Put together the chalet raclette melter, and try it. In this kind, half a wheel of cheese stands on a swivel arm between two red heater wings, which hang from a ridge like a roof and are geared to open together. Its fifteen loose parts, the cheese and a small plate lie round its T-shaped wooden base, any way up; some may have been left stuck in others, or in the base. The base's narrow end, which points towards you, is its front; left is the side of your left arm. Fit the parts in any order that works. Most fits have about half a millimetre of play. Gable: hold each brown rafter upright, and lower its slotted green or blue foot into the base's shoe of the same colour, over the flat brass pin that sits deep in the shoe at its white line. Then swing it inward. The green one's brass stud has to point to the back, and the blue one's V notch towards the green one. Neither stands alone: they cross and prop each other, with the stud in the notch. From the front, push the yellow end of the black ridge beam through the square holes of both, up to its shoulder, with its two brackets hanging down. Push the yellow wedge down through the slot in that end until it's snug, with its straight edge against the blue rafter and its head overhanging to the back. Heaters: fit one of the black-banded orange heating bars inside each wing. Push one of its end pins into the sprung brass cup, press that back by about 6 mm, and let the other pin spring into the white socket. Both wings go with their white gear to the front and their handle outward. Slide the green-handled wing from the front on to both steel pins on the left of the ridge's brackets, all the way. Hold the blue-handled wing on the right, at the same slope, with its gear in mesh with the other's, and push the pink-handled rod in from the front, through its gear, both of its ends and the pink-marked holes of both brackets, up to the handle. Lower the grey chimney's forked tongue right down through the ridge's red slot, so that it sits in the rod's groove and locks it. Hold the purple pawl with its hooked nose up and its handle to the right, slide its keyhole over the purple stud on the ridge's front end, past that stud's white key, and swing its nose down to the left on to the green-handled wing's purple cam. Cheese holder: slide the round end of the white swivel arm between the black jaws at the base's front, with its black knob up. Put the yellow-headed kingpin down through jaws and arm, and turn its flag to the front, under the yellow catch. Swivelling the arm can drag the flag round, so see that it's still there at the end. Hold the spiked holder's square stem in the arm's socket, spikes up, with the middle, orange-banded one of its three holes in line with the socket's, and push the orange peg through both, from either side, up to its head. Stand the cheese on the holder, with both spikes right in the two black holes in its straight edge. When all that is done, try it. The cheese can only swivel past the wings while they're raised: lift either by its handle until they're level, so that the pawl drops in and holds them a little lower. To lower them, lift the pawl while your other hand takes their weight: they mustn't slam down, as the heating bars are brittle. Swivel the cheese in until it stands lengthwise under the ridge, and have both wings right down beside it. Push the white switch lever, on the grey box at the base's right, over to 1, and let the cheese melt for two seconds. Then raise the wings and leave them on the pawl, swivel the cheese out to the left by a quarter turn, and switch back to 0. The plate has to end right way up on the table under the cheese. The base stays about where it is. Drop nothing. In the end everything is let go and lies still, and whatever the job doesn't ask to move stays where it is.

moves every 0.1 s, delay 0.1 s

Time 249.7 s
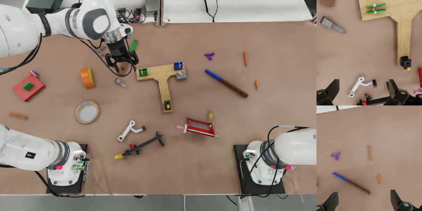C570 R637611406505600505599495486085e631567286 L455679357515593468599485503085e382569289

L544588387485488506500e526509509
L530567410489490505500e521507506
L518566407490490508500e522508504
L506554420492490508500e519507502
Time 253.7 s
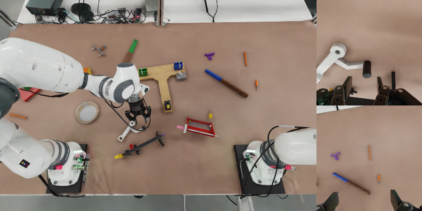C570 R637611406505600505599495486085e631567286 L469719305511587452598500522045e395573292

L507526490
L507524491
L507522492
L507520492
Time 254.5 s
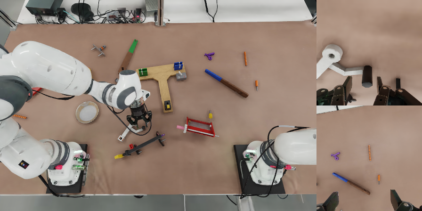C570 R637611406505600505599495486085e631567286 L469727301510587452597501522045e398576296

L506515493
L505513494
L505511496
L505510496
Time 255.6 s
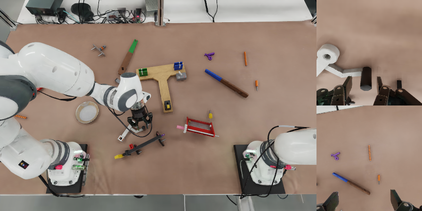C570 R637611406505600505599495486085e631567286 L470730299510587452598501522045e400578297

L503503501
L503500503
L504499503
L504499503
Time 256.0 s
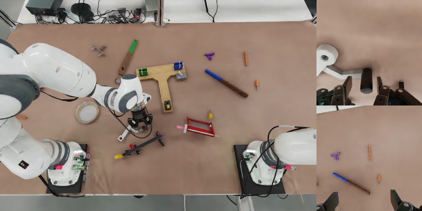C570 R637611406505600505599495486085e631567286 L470731298510587452598501522045e401579298

L504499503
L504498503
L504498503
L503499503
L502499503
L502499502
L502499502
L502499502
L502499502
L502499502
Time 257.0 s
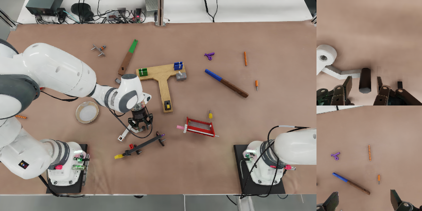C570 R637611406505600505599495486085e631567286 L470731299510587452598500521045e401579298

hold
hold
hold
hold
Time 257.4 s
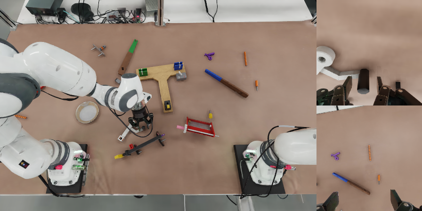C570 R637611406505600505599495486085e631567286 L471731299511587452598500522045e401579299

L499500499500500500460
L499499499500500500460
L499499499500500500460
L499499500500500500472
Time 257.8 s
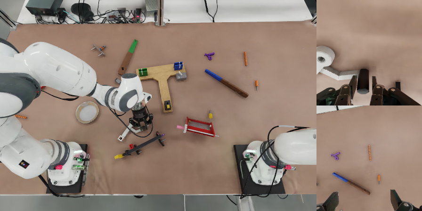C570 R637611406505600505599495486085e631567286 L471731299511587452598500522024e401579299

L498499500500500500479
L498499500500500500479
L498499500500500500479
L498499500
L498499500
L498500499
L499500499
L499500499
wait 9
L498486499
L498473499
L499460503500504501490
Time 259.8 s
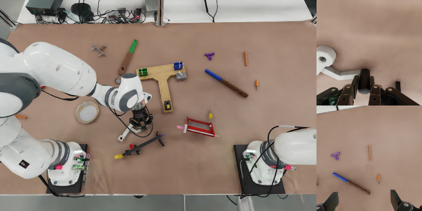C570 R637611406505600505599495486085e631567286 L471731299511587451598500521020e400579299

L500448508501508501490
L501456516502515501490
L499469522503521501490
L499484525503525501490
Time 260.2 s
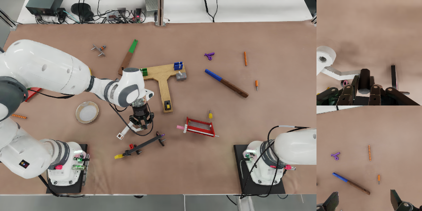C570 R637611406505600505599495486085e631567286 L472720299507586449599499512020e397575295

L499495527502526502490
L501501528502526502490
L504505529501527502490
L505507529501527503490
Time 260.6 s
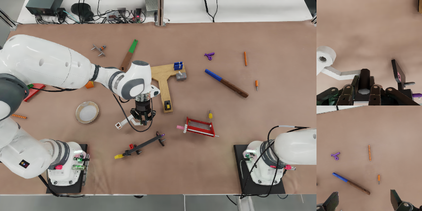C570 R637611406505600505599495486085e631567286 L472716304495587450599498485020e398576296

L506507529501527503490
L507506530502527503490
L508506530503527503490
L507505530504527503490
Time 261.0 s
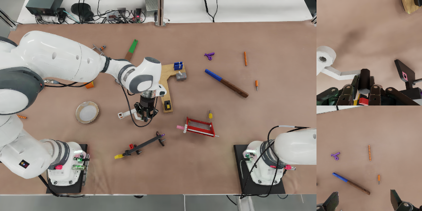C570 R637611406505600505599495486085e631567286 L473717310482586452591496459020e402581302

L507504530504527503490
L507504530504527503490
L507504531504527503490
L507504532504528503490
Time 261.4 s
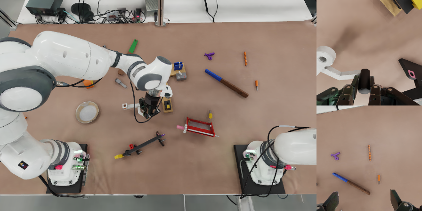C570 R637611406505600505599495486085e631567286 L474717315470586459577496436020e407586305

L506504533504528503490
L507504533505527503490
L507503533505527502490
L507503533505527502490
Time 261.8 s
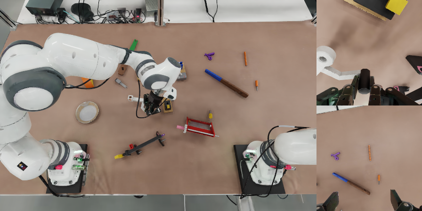C570 R637611406505600505599495486085e631567286 L476717321461586468556495417020e411590306

L507502534506527502490
L507502534506527503490
L508501533506527503490
L508501533506527502490
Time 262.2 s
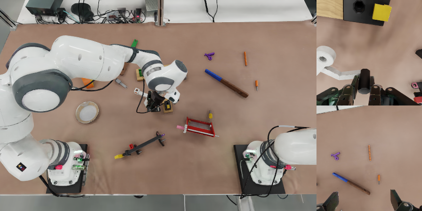C570 R637611406505600505599495486085e631567286 L477718327455587480531494405020e414593306

L509500533506527502490
L508500533506527502490
L509499533506527502490
L510499533506527501490
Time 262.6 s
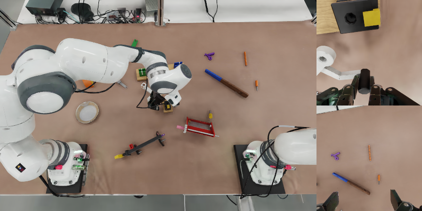C570 R637611406505600505599495486085e631567286 L478719333452587494503495400020e416594306

L511499533506527501490
L513500533506528500490
L514501532506528499490
L514501531506528499490
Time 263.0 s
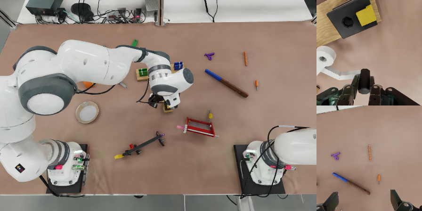C570 R637611406505600505599495486085e631567286 L479718340451587507476494403020e417594305

L512501529506528499490
L512502521506526499490
L512503513506524498490
L510502505506517498490
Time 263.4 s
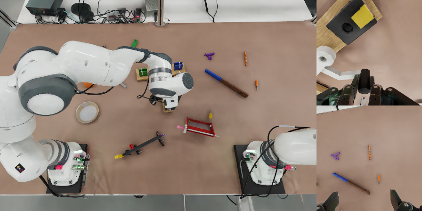C570 R637611406505600505599495486085e631567286 L482720345455587519452494413020e417594305

L508499501506511498490
L506496500506506499490
L506495500506504498490
L506495499506504498490
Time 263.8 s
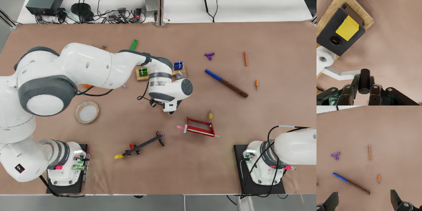C570 R637611406505600505599495486085e631567286 L483722344457587523444494418021e417594304

L506496498506503498490
L505496499506503498490
L505496501506502498490
L504496502506502498490
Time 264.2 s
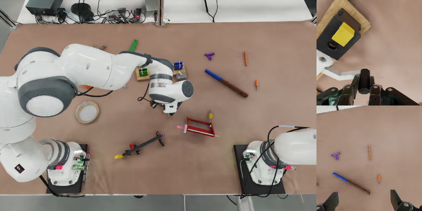C570 R637611406505600505599495486085e631567286 L484722342457587523443494418021e417594304

L504496503506502498490
L504496503506502498490
L504496503506502498490
L504496503506502498490
L504496504506501498490
L502494505505500499490
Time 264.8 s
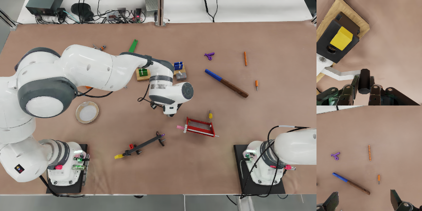C570 R637611406505600505599495486085e631567286 L485723341459587526441496419021e418594303

L500494506504500499490
L499494507
L499495507
L499496507
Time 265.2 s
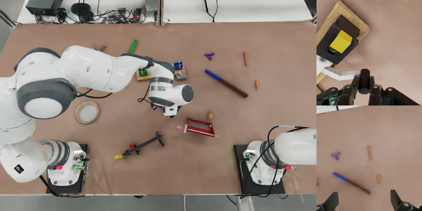C570 R637611406505600505599495486085e631567286 L485722341459587528441498420021e418593303

L499496507
L499496507
L499496507
L499496507
L499496507
L499496507
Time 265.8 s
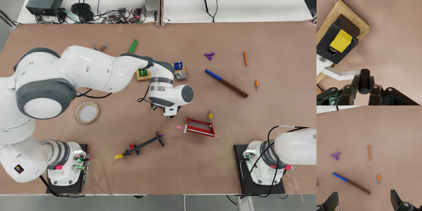C570 R637611406505600505599495486085e631567286 L485722341459587528441498420021e417593303

L499497505
L500499503
L500500501
hold
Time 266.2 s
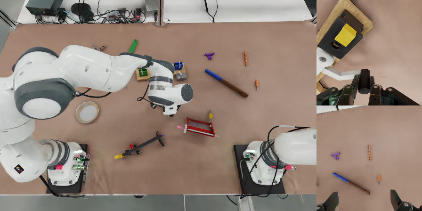C570 R637611406505600505599495486085e631567286 L485721343460587529441500419020e417592302

hold
L500500497
L501499495
L501498493501501499490
L501498494
L500498496
L499498498
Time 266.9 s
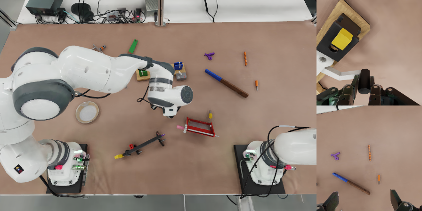C570 R637611406505600505599495486085e631567286 L485721341460587530441500420020e417592302

hold
hold
hold
hold
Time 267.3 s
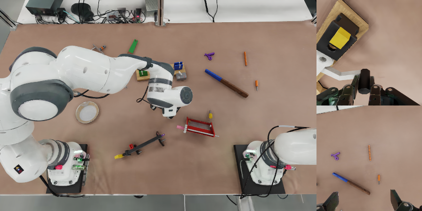C570 R637611406505600505599495486085e631567286 L485721341461587530440501420020e417591301

hold
L501501500
L502501500
hold
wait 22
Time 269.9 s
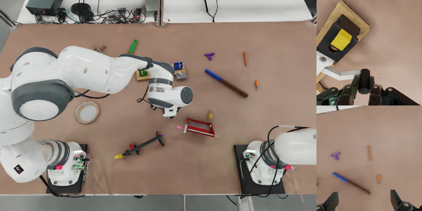C570 R637611406505600505599495486085e631567286 L485721341461587530440501420020e417592301

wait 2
L499499499
L499500497
L500500496
L500500494
L500500493
L499500492
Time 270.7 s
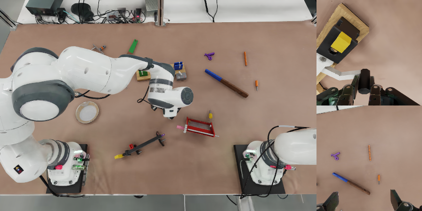C570 R637611406505600505599495486085e631567286 L486721340461587530440501420020e417592301

L499500491
L498500489
L497500490
L496499490
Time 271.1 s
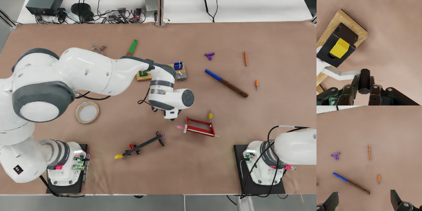C570 R637611406505600505599495486085e631567286 L487721338462587531440501420020e418592300

L495499489
L494499490
L494499489
L494499488
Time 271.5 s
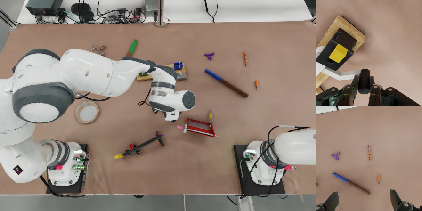C570 R637611406505600505599495486085e631567286 L488721336462587531440502420020e418592300

L493499489
L493499489
L492499489
L492499491
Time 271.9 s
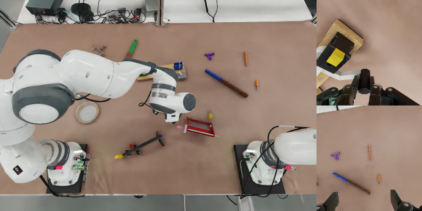C570 R637611406505600505599495486085e631567286 L488721334462587531440502420020e418592299

L492499492
L491499493
L491499494
L491499494
L491499494
L491499494
L491499494
L500500500500500500490
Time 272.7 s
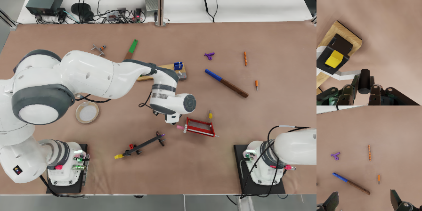C570 R637611406505600505599495486085e631567286 L489721333462587531440502420020e419592299

L500500500
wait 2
L499500500
L497500499
L496500498
L495499497
L493499497499500500490
L492499496
L492499496
L492499496
L493499497
L493499497
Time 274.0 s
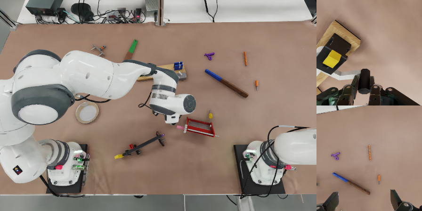C570 R637611406505600505599495486085e631567286 L488721333461587531440502420020e418592299

L495499498
L496499498
L500500500500500500490
hold
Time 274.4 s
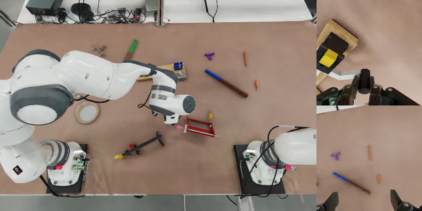C570 R637611406505600505599495486085e631567286 L487721333461587531440502420020e418591299

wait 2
L500500500500500500522
L500500500500500500522
L500500500500500500522
L501500500500500500514
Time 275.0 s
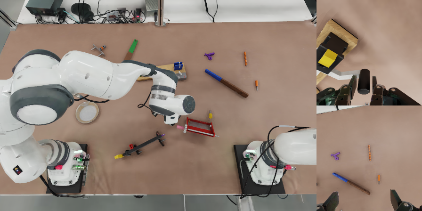C570 R637611406505600505599495486085e631567286 L487722332461587531440501420035e418591299

L502499501
L502499501
L502499501
L502499501
L502499501
L502499501
L502499501
L502499501
L504493499
L507488497
L510479494
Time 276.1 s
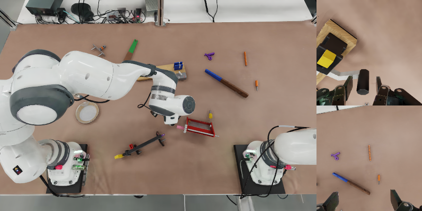C570 R637611406505600505599495486085e631567286 L487722332461587531439502421042e418591298

L512471491
L513466488
L513464487
L508473491
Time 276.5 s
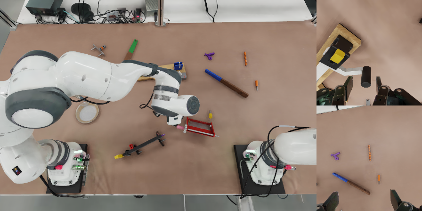C570 R637611406505600505599495486085e631567286 L491715330462586533440503420042e418590296

L504484494
L507487495498494497500
L513486494497487493500
L519483494498481490500
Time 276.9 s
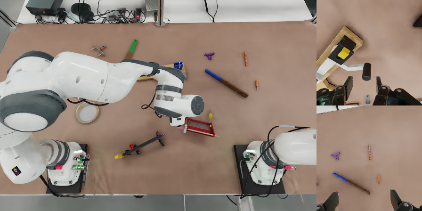C570 R637611406505600505599495486085e631567286 L494710328462587532442505419042e418588294

L523481494498479488500
L524483495499478487500
L525486494499478486500
L526490494499477485500
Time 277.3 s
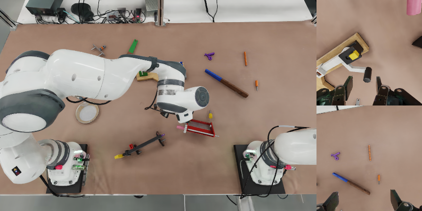C570 R637611406505600505599495486085e631567286 L500705326467591524461510408042e417588294

L526492494498477485500
L525492495498477485500
L525493497498477485500
L525493498499477485500
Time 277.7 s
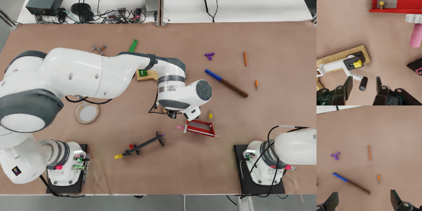C570 R637611406505600505599495486085e631567286 L508702323475595518485514402042e417587294

L525493498499477485500
L524494498499477485500
L524494498499477485500
L523495498499477486500
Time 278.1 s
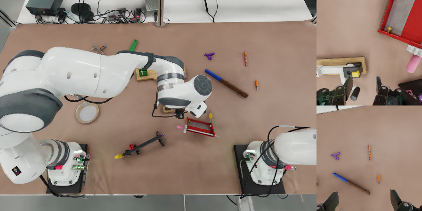C570 R637611406505600505599495486085e631567286 L516701321486598513510515402042e416587294

L522496497499477486500
L521498496499477486500
L521499496499477486500
L520500495500477486500
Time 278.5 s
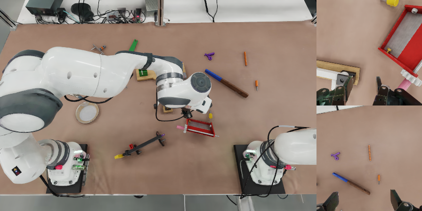C570 R637611406505600505599495486085e631567286 L524700319498599511535511407042e416587294

L520500495500477486500
L520500494500477486500
L520500495500477486500
L519501496500477486500
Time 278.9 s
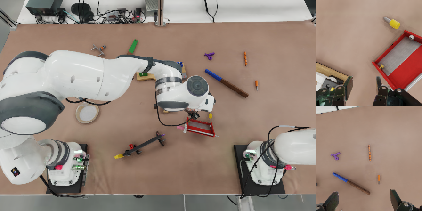C570 R637611406505600505599495486085e631567286 L532701317509599512557504418042e417587293

L519502497500478486500
L519503497501478486500
L519504498501478487500
L520506499502478487500
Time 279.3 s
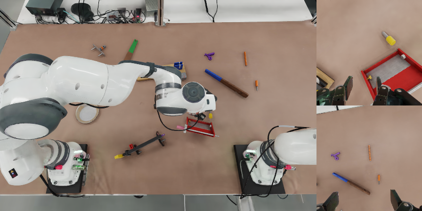C570 R637611406505600505599495486085e631567286 L539701315520597514575494434042e419587290

L521507499502478487500
L523510499502478486500
L524513499502479486500
L526516499502479486500
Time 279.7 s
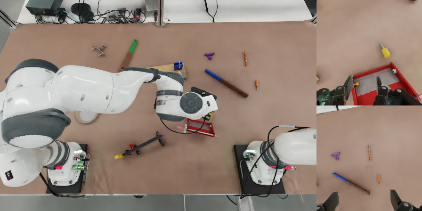C570 R637611406505600505599495486085e631567286 L545702313529593521587483454042e422588285

L526518499502479487500
L528519499501479487500
L531519500502480486500
L532520501502481486500
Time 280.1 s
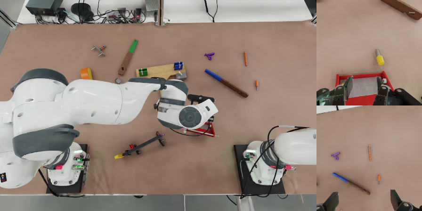C570 R637611406505600505599495486085e631567286 L550705311535589529593472475042e427591279

L530520502502483488500
L526519502502486490500
L523518504502489492500
L520516505503492493500
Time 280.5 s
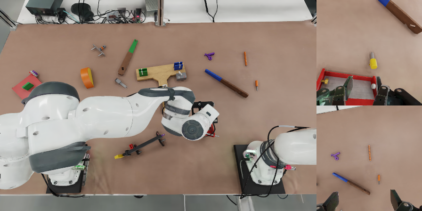C570 R637611406505600505599495486085e631567286 L556709309538585536592461494042e432596273

L517515506503493494500
L516514506503494494500
L515514505502495495500
L514514505502495495500
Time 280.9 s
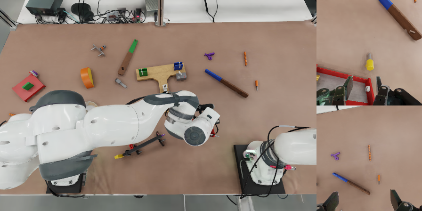C570 R637611406505600505599495486085e631567286 L560711308539583540590456502042e435599269

L512513505502497496500
L510512506503498497500
L508510506503500498500
L507509506503501499500
